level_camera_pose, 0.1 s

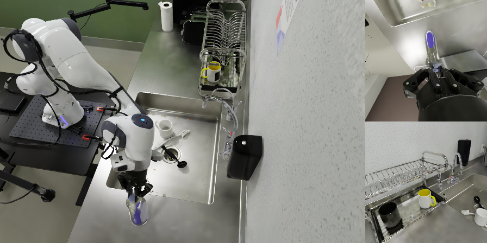R -185 939 306, -18 90 -40, 91 0 -41, 23. Camera 1194, 0 82 57, 100 0 0
R454735327482590460591500459023

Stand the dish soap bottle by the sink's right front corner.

R453729327483590460592500461000
